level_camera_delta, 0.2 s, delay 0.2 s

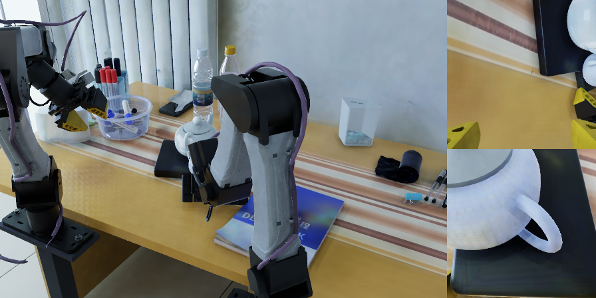R -15 623 863, 0 57 82, 100 -1 0, 92. L -301 487 943, 55 80 23, 83 -53 -13, 61. Camera 639, 0 51 86, 100 -1 0

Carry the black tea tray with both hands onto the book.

R458488469499468510459 L506556493485489470487
